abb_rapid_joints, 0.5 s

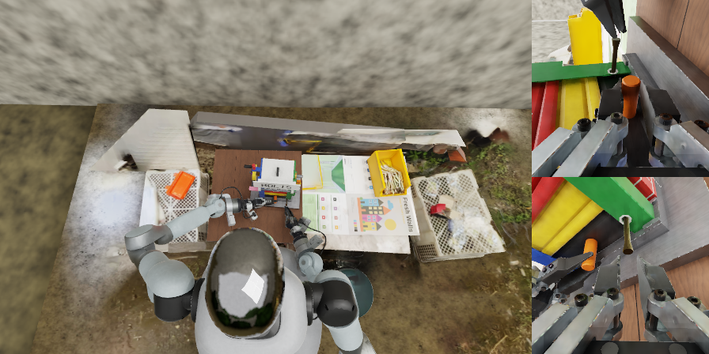R joints -97 70 15 107 57 4 -3, 351 -122 48, 88 32 -36, -4 -70 -72, 13. L joints 29 -51 47 -77 65 -26 -26, 383 -66 48, 19 -95 -24, -2 24 -97, 14. Camera 63 -34 1337, 33 1 -94, 3 -100 0
T_ROB_R: MoveAbsJ [-97.2,69.6,15.4,107.0,56.6,4.0,-3.5], vmax, fine, tool0;
T_ROB_R: g_MoveTo 13.2;
T_ROB_L: MoveAbsJ [29.0,-51.0,47.4,-76.9,64.8,-25.6,-26.3], vmax, fine, tool0;
T_ROB_L: g_MoveTo 13.9;

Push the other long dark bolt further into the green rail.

T_ROB_R: MoveAbsJ [-96.3,69.7,15.3,106.5,56.8,3.7,-3.3], vmax, fine, tool0;
T_ROB_R: g_MoveTo 0.0;
T_ROB_L: MoveAbsJ [29.1,-51.0,47.7,-76.6,64.9,-25.4,-25.2], vmax, fine, tool0;
T_ROB_L: g_MoveTo 0.0;
